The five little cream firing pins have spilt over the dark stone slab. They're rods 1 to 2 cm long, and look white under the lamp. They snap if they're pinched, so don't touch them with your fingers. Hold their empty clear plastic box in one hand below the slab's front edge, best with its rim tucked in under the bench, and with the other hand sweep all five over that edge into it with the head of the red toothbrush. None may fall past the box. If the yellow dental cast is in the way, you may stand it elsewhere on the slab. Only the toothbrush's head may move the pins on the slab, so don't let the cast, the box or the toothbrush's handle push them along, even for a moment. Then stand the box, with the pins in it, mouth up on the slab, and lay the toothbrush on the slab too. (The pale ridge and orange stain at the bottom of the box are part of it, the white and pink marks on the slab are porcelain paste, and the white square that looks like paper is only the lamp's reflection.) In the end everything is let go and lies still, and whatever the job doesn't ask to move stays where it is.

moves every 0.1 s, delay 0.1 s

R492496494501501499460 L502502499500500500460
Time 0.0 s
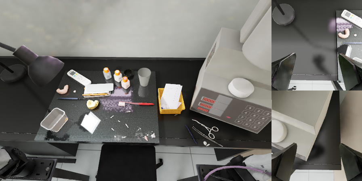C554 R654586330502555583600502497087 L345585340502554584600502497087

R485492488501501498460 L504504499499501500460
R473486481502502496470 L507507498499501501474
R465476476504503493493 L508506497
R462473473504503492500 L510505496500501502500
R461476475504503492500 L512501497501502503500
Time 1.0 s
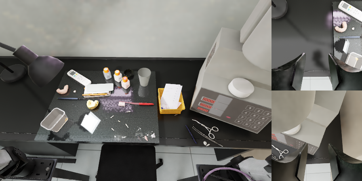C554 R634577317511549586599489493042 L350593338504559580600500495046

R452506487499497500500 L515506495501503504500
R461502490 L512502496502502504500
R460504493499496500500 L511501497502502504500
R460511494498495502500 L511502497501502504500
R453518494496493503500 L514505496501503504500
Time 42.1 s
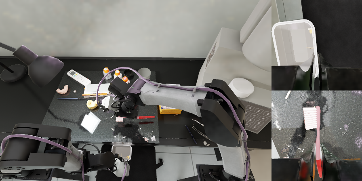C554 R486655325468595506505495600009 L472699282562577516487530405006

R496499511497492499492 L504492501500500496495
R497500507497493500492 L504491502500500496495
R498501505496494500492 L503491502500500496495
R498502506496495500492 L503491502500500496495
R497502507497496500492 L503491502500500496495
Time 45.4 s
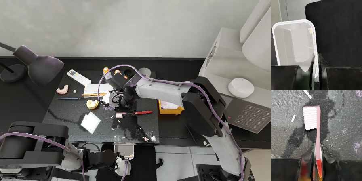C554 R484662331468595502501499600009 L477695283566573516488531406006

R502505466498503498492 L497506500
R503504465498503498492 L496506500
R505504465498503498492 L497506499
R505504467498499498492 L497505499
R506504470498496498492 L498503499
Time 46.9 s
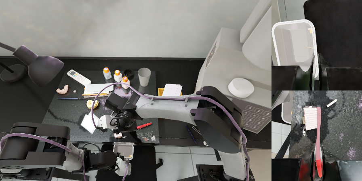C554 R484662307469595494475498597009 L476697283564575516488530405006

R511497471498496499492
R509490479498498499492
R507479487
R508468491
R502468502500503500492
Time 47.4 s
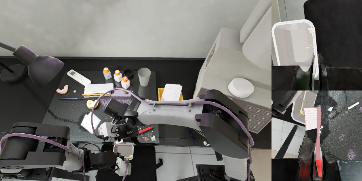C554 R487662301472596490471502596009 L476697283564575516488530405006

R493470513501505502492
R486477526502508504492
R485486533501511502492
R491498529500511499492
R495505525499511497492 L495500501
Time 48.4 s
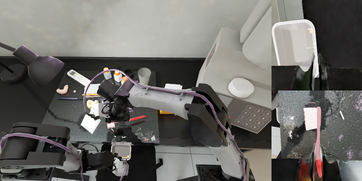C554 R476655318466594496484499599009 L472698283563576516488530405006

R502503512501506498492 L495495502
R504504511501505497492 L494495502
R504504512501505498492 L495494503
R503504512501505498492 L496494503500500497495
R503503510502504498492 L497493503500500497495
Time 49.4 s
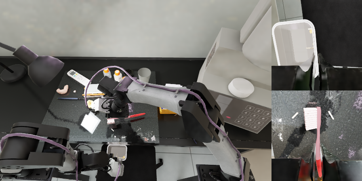C554 R475656322467594496487499599009 L467698282562576516488530405006

R503500504502503498492 L504493501500501497495
R503501503501503499492 L504493501
R502501502 L505494502
R502501502 L504494502
L504494501
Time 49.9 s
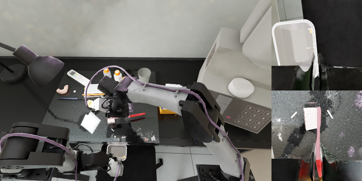C554 R476656323468595498489499599009 L467698283563576516488530405006

L503496500
L502498499
hold
hold
hold
hold
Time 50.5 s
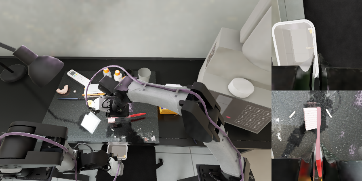C554 R476656323468595498490499599009 L468697283564575516488531406006

R501501498
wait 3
R500507499
R500513499500499500492
R498518500
R496520501
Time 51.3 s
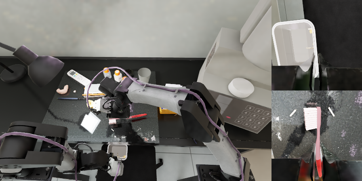C554 R478659322470595497490500600009 L468697283565575516488530405006

R493515501502498501492
R493511499
R493506495
R494504491
R496503483501499501492
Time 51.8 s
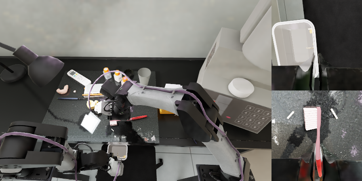C554 R477662322470595497490500600009 L468697283565575516488530405006

R497504476499499501492
R498504470
R498503466496497500492
R499504464496495499492
R500503464496493499492
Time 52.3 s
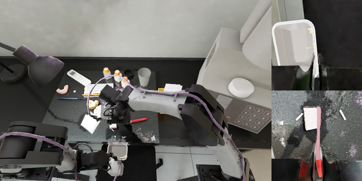C554 R477662317469595500489496599009 L468697283565575516488530405006

R502503464496492499492
R503503464495491500492
R504503464495491500492
R504503464495491500492
R504503463496492500492
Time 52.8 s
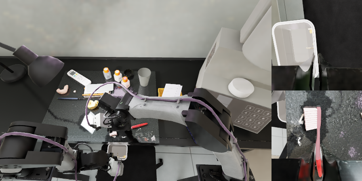C554 R478663309469595498483497598009 L468697283565575516488530405006

R504503462496494500492
R503496468496495500492
R502489476495497500492
R501478484496498500492
R501467489496498500492
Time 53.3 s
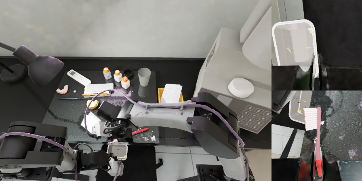C554 R479663302470595496479497598009 L468697283565575516488530405006

R499467501497500501492
R493469515498503503492
R490475529499505505492
R491482539499507504492
R493491538498507503492
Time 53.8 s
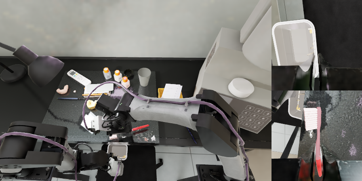C554 R479655309469595498485497599009 L468697283565575516488530405006

R494498535498506501492 L499500500
R494499534498506500492 L497500500
R491497532498505501492 L497500500
R492495532499505502492 L496500500
R495496529499505501492 L495500500
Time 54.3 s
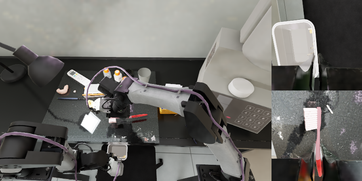C554 R477656326469595502496497600009 L468697283564575516488530405006

R495496525499504501492 L495500501
R494496520499503501492 L497499501
R496497514498502501492 L499498501
R497498511 L499498500
R497499509499501501492 L499498500
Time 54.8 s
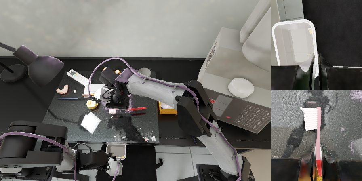C554 R476656335469595503501497600009 L466697283563576516488530405006

R496500508 L499498500
R496500507 L500497500
R495499508 L501497500
R495499509 L501497500
R495499508499499502492 L502496500
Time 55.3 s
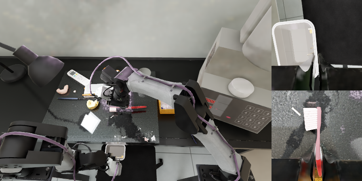C554 R476657338470595504503497600009 L465697283563576516488530405006

R496498505 L502497500
R496498502 L502497500
R495497500 L502498500
R494497500
R494497499
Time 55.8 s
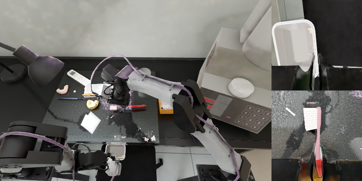C554 R477657339470595504505497600009 L466697283564575516488530405006

R494497499
R495497499
R496498499
R498499499
hold
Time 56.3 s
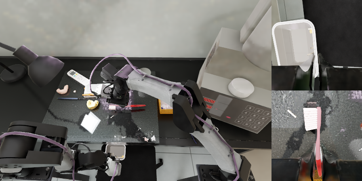C554 R475657339468595503503498600009 L466697283565575516488530405006

hold
hold
hold
R500507500
R500513500
R500520500
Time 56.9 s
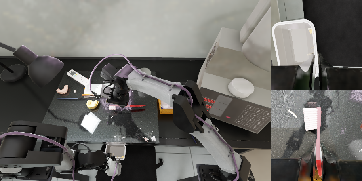C554 R475657339468595502502499600009 L466697283565575516488530405006

R500525500
R499521499501501500492
R498515498
R496509493
R495504490501502500492
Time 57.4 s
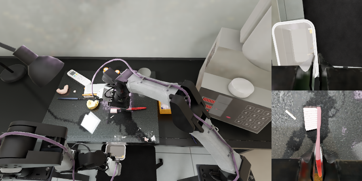C554 R476663338470595501502500600009 L466697283565575516488530405006

R496504483
R495504476500502500492
R496504469
R496504465498502500492
R498504464497502499492
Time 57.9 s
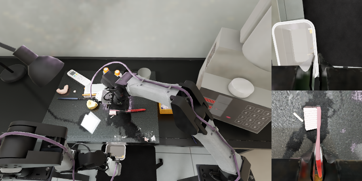C554 R475663333468595502501498600009 L466697283565575516488530405006

R500504465497503499492
R501504464497503499492
R502504463498503499492
R502503464498500499492
R502503466498497499492
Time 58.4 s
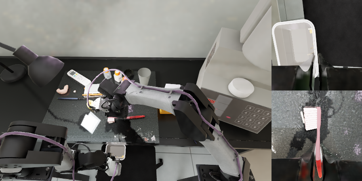C554 R474663323468595501500498600009 L466697283565575516488530405006

R503503468498495499492
R504503469498494499492
R505503468498492499492
R505503467498490499492
R506503466498489499492
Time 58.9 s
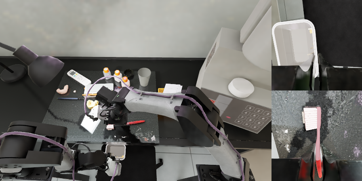C554 R474663315468595499493499600009 L466697283565575516488530405006

R506503466498489499492
R507503466498489499492
R508503466498489499492
R510503465498492499492
R511503464498495499492
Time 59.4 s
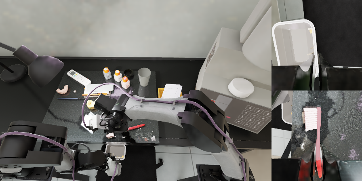C554 R475663307469595495481499598009 L466697283565575516488530405006

R509496471498497499492
R508490480
R506478488
R507467493
R506467494
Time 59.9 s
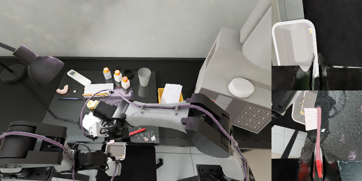C554 R477662301472596492476501597009 L466697283565575516488530405006

R501469496
R500474497501502503492
R499477497501502504492
R498477498501502504492
R497477498501502505492
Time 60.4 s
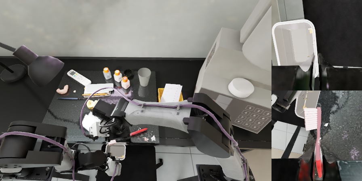C554 R478660300474596491476502597009 L466697283565575516488530405006

R497479498501501504492
R497485498501501503492
R499495498
R500501498
R500503499
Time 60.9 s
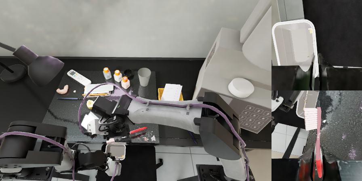C554 R477654300470595493478500597009 L466697283565575516488530405006

R500503500
R500503500
R500502500
R500502500
R500502500
R500502500
R500502500
R500502501
R500502501
R500502501
R500502501
R500502501
R500502501
R500502501
R502502507500502500492 L499500491
R504502514 L499500481
R508503527500506500492 L498496471
R510503538500508500492 L497491464499498500495
R513505545500509500492 L496476477497496500495
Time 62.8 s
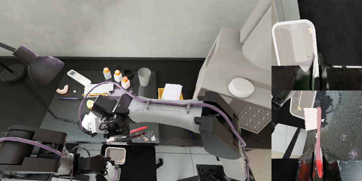C554 R478653304469595494482500598009 L466696274565575512483529406006

R514507544499509500492 L494465492496493501495
R513509536499507499492 L492463502496492502495
R512509533499505499492 L488465503495493504495
R511508532498505499492 L481470504494494508495
R512508533498505499492 L478471503493495509495
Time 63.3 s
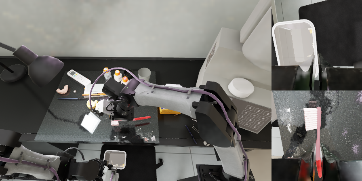C554 R481654321467594499495499600009 L468677272569572510488525404006

R512508531498505499492 L480470500492497509495
R512509528498504499492 L482469497491498509495
R511509524498503499492 L486467496491498508495
R509511518 L490463495491498507495
R507512512498500499492 L490461495491498507495
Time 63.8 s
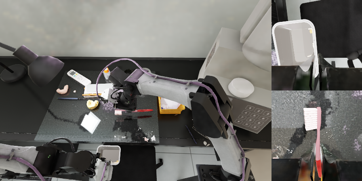C554 R485654333467594502504499600009 L463661272566575507490518402006

R506514509498500498492 L489461495490498507495
R504515505 L486468508491498507495
R504516504 L484475520492498506495
R504516504 L484484524493499506495
R504517503 L486491527496502505495
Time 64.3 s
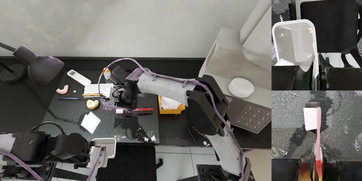C554 R485657334468595502505500600009 L459648279563578504496508400006

R505519503 L489495528497505503495
R504520503 L492496533498506501495
R504519503 L494496535499507499495
R505518502 L497496536499507498495
R506517501 L498498534499508499495
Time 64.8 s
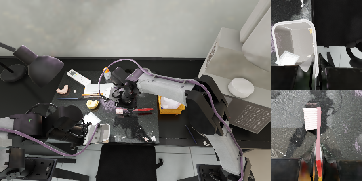C554 R485658335468595502505500600009 L452648295561579504498506400006

R506517501 L501500521499508500495
R506517501 L502501516499508499495
R506516501 L502502514499507499495
R505514500 L501503518498505499495
R503508500 L504501514499505499495
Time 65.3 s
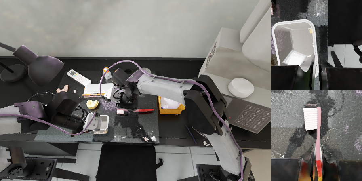C554 R487661335469595501505501600009 L449649304561580502496506400006

R500502500 L506504507499505499495
L507506503498505499495
L507509502498503499495
L507507503498502499495
L508507502499502498495
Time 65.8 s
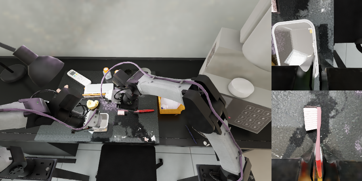C554 R486662335469595500504501600009 L448651306560580500494505400006

L507509501499502498495
L507512501
L505515500
L505513500
L505509499
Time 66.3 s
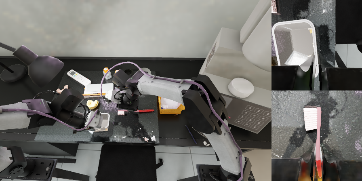C554 R486662335469595500504501600009 L449654307560580501493506400006

L505506499
L505505499
L504506498
L504506498
L503505498
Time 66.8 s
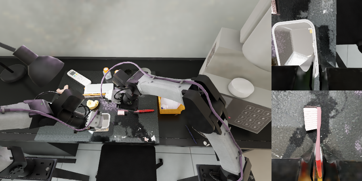C554 R486662335469595500504501600009 L450654307561579500493506400006

L502503499
L501502499
hold
L499502499
L498502499
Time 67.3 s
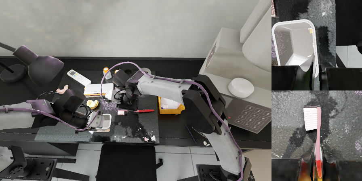C554 R486662335469595500504501600009 L451655307562578499492505400006

L498502499
L498501499
L498501499
L498501499
L498501499
L498501499
L499501499
L498501499
L498501499
L499501499
L499501499
L499501499
L499501499
L499501499
R500499500500500501522 L499501499500500501521
R500499500500500501522 L499501499500500501521
R500500500500500500518 L499501500500500501517
hold
R499498501 L501498502
R499498501 L502498502
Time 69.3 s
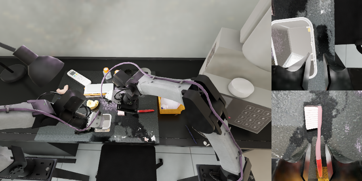C554 R487663334469595500504501600030 L450656306561579498492504400025

R499498501 L502498502
R499490501 L502489502
R499482501 L501481501
R499467501 L501465501500500499500
R499452501 L502447502
R513446496501500502522 L497442504497496496527
R527445489501500501522 L488448503492493497527
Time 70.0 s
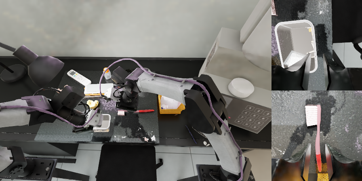C554 R487655335469595500504501600038 L450646307561579498492503400036

R534454485500500501514 L484466499489493498516
R532469485 L488478494489495499500
R526485486 L494483492491497498500
R521494487498498498500 L498482494494498497500
R517496489498498498500 L501481498496498495500
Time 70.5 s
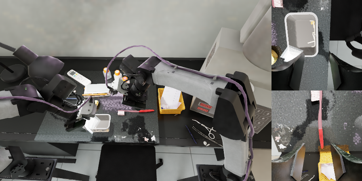C554 R497642332467594502506500600052 L444640307559581494499493400052

R511494493 L503481499497498495500
R508491494 L504482500498498495500
R509492494 L505482500499499495500
R511492493 L505483501500499495500
R511492493 L505483501500498495500
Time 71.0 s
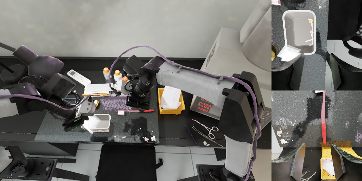C554 R500640330468595501506501600052 L444639306559580492499491400052

R511492493 L505485501500498495500
R509493493 L503490500500499497500
R507495494 L502496500
R505496496
R504497496
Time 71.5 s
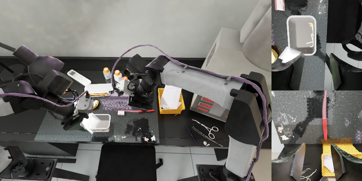C554 R502639329467595501506501600052 L445635307563578493500491400052

R503497496
R503497496
R503497496
R502498497
hold
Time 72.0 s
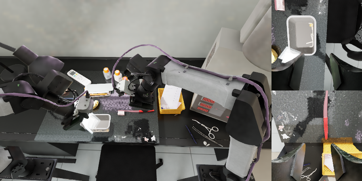C554 R503638329468595500504501600052 L445635307563578493501491400052

hold
hold
hold
hold
hold
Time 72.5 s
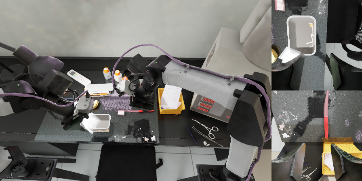C554 R503638328468595500504501600052 L445635307563578493501491400052

hold
hold
hold
hold
hold
